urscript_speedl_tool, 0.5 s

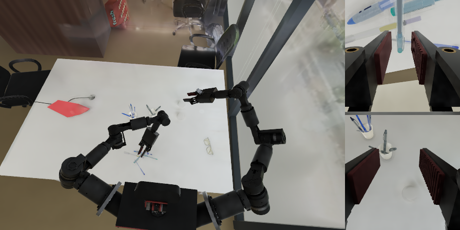R 119 1005 692, -64 67 38, 52 1 86, 47. L -206 1322 398, -43 73 -53, 77 -1 -63, 23. Camera 1367, 2 88 48, 100 -2 0

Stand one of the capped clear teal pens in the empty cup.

speedl(in_tool([0.000, 0.000, 0.000, 0.00, 0.00, 0.00]), a=5) # right
rq_move(109) # right
speedl(in_tool([0.004, -0.005, 0.002, -0.01, 0.01, -0.03]), a=5) # left
rq_move(178) # left
